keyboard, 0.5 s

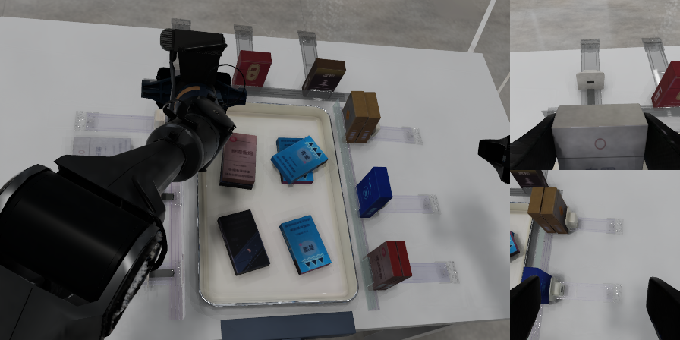R 457 468 324, -11 77 62, 99 2 14, 73. L 27 582 462, -4 57 82, 100 0 6, 55. Camera 719, 19 87 46, 98 -21 0

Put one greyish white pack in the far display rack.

R> x1 L> r1 s1 x6
